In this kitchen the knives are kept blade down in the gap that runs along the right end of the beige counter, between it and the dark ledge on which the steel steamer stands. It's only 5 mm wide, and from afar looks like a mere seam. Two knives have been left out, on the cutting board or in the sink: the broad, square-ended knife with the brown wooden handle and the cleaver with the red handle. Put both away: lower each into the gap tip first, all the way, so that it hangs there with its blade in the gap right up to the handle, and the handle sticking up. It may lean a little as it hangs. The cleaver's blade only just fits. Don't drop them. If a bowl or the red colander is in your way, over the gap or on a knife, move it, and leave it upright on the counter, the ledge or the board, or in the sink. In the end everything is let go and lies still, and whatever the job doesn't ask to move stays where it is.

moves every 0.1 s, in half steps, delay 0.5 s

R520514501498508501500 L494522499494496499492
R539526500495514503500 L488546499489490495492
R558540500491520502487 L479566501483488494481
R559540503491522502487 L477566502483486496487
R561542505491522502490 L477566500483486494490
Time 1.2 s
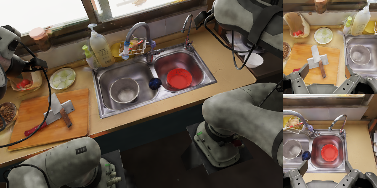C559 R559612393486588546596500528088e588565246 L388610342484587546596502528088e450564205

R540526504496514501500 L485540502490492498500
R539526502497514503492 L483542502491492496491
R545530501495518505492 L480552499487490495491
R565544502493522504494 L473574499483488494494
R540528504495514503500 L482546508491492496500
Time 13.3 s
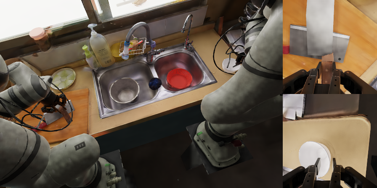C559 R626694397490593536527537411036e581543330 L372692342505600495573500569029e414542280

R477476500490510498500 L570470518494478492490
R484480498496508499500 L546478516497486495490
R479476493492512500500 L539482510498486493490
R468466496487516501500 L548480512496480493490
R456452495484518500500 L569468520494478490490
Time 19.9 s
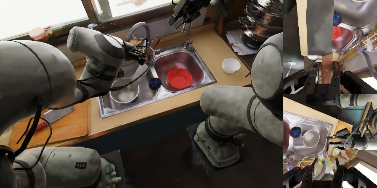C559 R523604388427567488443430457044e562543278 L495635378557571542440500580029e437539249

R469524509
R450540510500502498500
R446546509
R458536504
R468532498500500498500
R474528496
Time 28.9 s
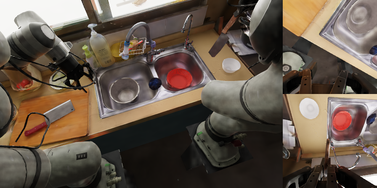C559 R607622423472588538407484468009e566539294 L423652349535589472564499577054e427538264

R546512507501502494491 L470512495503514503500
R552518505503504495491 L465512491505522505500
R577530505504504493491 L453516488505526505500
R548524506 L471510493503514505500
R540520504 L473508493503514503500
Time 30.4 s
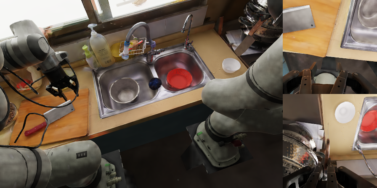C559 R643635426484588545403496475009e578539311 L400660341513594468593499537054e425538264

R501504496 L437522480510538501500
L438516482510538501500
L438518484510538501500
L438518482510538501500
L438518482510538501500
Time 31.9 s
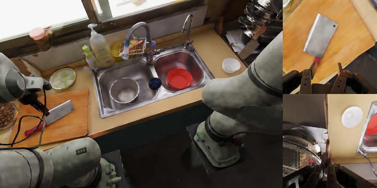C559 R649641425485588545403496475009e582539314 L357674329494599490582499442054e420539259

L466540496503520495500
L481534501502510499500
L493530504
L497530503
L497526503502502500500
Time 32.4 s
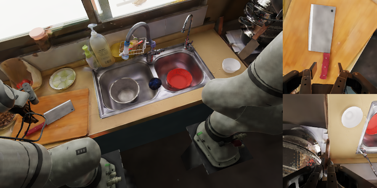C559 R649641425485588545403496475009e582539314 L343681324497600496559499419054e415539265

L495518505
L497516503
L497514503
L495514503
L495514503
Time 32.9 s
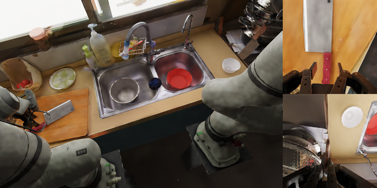C559 R649641425485588545403496475009e582539314 L341689323498600497555499416054e411541275

L495512503
L497506503
L497500503
hold
hold
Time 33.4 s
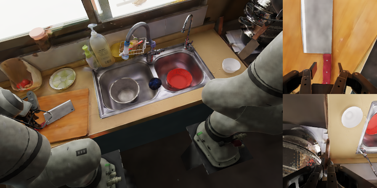C559 R649641425485588545403496475009e582539314 L341693323498600498555499416054e409542279

hold
hold
hold
R500506500
R500512500
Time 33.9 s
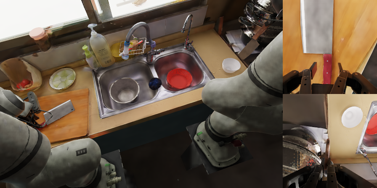C559 R649641425485588545403496475009e582539314 L340693324498600498555499416054e409543280

R500512500
R500510502
R500508502
R500512502
R500514502
R498514501
R498512501
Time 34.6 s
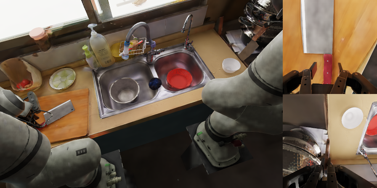C559 R650643425485588545403496475009e582540315 L340693324498600498555500416054e409543280

R500508502
hold
hold
hold
hold
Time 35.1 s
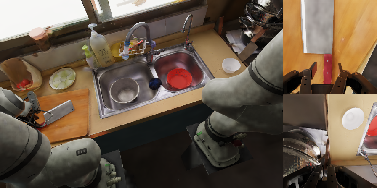C559 R650646425485588545403496475009e583540316 L340693324498600498555500416054e409543280

hold
hold
hold
R498510500
R496522499
R495550503499500498491
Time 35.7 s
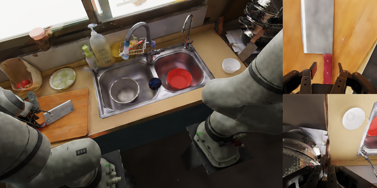C559 R650646425485588545403496475009e583540317 L340693324498600498555500416054e409543280

R496568509
R497558512496500499491
R499552512
R499552512
R498552510498500500491
R498560510
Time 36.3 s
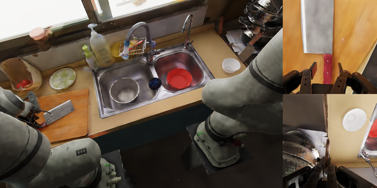C559 R649653425485588545403497475009e584541319 L340693324498600498555500416054e409543280

R497548512
R499550510500500500491
R500532506
R500520508
R499518504
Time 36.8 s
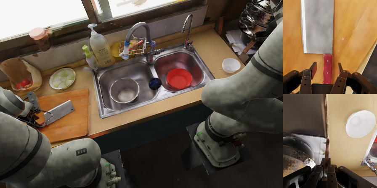C559 R648668427486589542403497475009e589544329 L340693324498600498555500416054e409543280

R500528502
R499526504
R500514506502500500491
R501506502
R502510500504500501491
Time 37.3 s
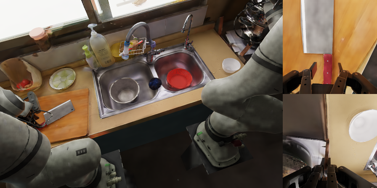C559 R648677429486590542403497475009e592547335 L340693324498600498555500416054e409543280

R500512500
R500516500504500501491
R500514500
R500506502
R500506500
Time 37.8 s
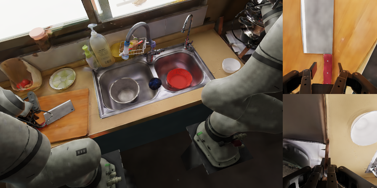C559 R648682429486589543403497475009e594549337 L340693324498600498555500416054e409543280

R500506500
R500506500
R500506500
R500506500
R500506500
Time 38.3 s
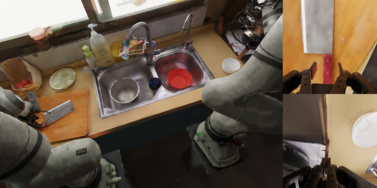C559 R648684429486588545403497475009e594549338 L340693324498600498555500416054e409543280

R498506500
R498506500
R498506500500500500535 L501522502500502500494
R498506500500500500535 L501542504500502500494
R503480488500500500536 L499552504
R507450481502500500527 L497540503
R502450482502500500518 L498516501
R499464481500500502513 L500506500
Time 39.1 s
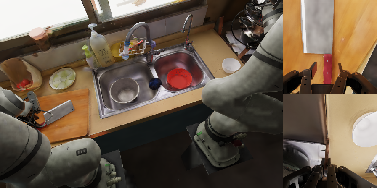C559 R648684429485588545403497475010e594549337 L340694324498600498554499416052e408544282

R501476488 L500504502
R503466488 L500506502
R501464488 L498506500
R497478487 L500504502
R498486491
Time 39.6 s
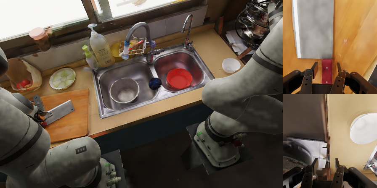C559 R649677426485588545403497475046e592546332 L340703324498600498554499416048e405547290

R500484494 L500502500
R500482492 L498502500
R498482491
R498488493 L500502502
R497494495 L500504502
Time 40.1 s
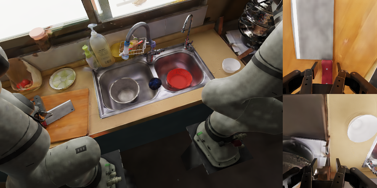C559 R650671424485588545403497475048e590544329 L340704324498600498554499416048e405548291

R499498498 L500506500
L498504500500500500460
L500502500500500500460
L500500500500500498460
L500500500500500498466
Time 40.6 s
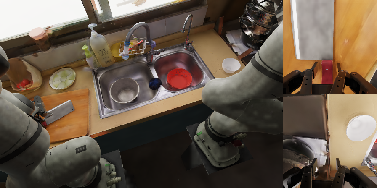C559 R650668423485588545403497475048e589543327 L340704324498600498554499416048e404548291

L500500500500500500472
L500500500500500500472
L500500500500500500472
hold
hold
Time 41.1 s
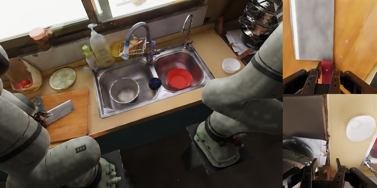C559 R650668423485588545403497475048e589543326 L340705324498600498554499416028e404548292

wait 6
R481488493497496503500 L502484500
R460478486494494507500 L502468500
R445464480493492511500 L513454505500492502490
R441462479493490513500 L525450506497484503490
R441464479491490512500 L533454508497484503490
R466478487494494507500 L519470507499490504490
R462478486494494507500 L519480505499486504490
R451476481493492511500 L531488508497478505490
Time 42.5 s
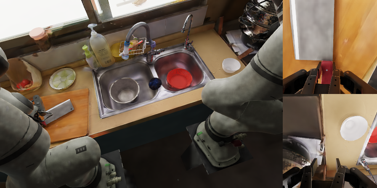C559 R643664421480589542405492471048e586542323 L340700324498600498556499417028e406546288

R439462480491492512500 L545482520497476505490
R462472488496496507500 L528484511498486501490
R462480488494494507500 L522484503498486501490
R452480486494492509500 L529484507497480503490
R438464484493492511500 L543478517497476505490
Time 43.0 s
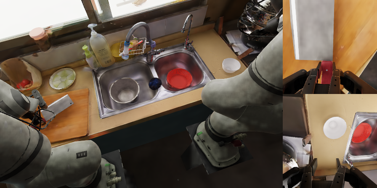C559 R632658417470589535408482466048e582540316 L346694326496600495567499425028e411542280

R462472488497496505500 L528486511497486503490
R462480486495496505500 L525486508497486503490
R452480486494494509500 L531484510497478503490
R434464485493492511500 L543478517497476505490
R461474490497496505500 L528486511497486503490
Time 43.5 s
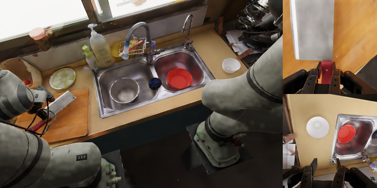C559 R617649412459587527413471461048e578539309 L356690329495599490580498441028e413541274

R464480489495496505500 L525488508497486503490
R452480488494496507500 L531484510498478501490
R434466485494494509500 L543478517495476503490
R459474492 L528484513498486501490
R461480490497496505500 L524486510498486501490
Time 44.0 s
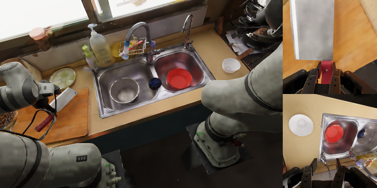C559 R606643409453586521416464459048e574538303 L363687331494599486588499453028e416540271

R452480488496496507500 L531486510496478501490
R431468487494494509500 L544478515493476502490
R458476494 L529484516498486501490
R461482492497498505500 L524486510498484501490
R451480490496498507500 L529484507496478501490
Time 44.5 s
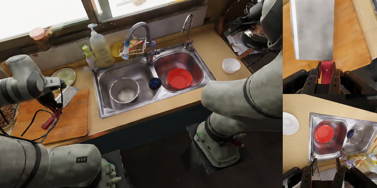C559 R594637405448584515420458457048e570538297 L371684333495598482595499468028e417539269

R431468487496496507500 L542478515494476500490
R456476493 L530484514498486501490
R458482494499498506500 L523488508498486501490
R449480491496496507500 L531486508496478501490
R431468489496496507500 L544478515494476499490
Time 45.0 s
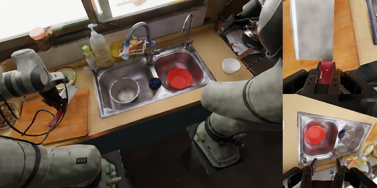C559 R580631401441581508425450457048e568539293 L379681335498597476599499489028e419539269

R456476495 L528482513498486500490
R461480492497498505500 L522486510498484501490
R451480490494496507500 L531486508496478501490
R430468491494494509500 L544480515494476499490
R456476495 L528486513496486499490
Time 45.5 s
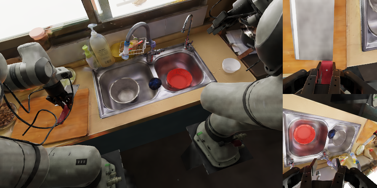C559 R566624398438578503429446456048e566540288 L389678339503596472600499507028e420539270

R461480492499498506500 L524488510496484499490
R451478492496498507500 L531486510496478499490
R429468486496496507500 L543480517496476499490
R454478495 L526486513498486501490
R460478494497500505500 L527488509496486499490
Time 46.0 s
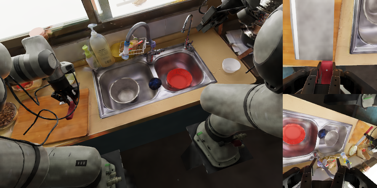C559 R553618395435576498433441456048e564541283 L396674341508595469597499523028e421539270

R449478491496498509500 L531486510494478499490
R431468489496496509500 L541480517495476497490
R456478495 L526486513498486500490
R459478492497498503500 L526488511498484500490
R449476489494496507500 L532486510496478499490
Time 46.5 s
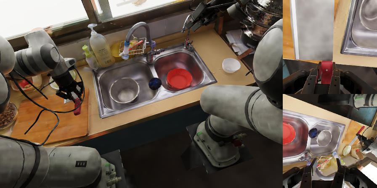C559 R542613392431572495436436457048e563542280 L404672343514594468592500539028e422539271

R429468488494496509500 L546478516495476497490
R455478497 L528484511497486497490
R487492501 L536482513497480497490
L551478519495468497490
L544480515497478497490
